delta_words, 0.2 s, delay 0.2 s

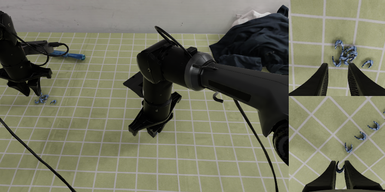R 20 486 340, -3 100 4, 74 -1 68, 12. L -317 481 470, -1 99 10, 100 1 3, 23. Camera 525, -1 73 68, 100 1 0

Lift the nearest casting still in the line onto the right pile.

R right 18 up 4 away 2 tipnear 1 cw 1 close 12 L right 17 up 4 near 6 cw 2 open 8
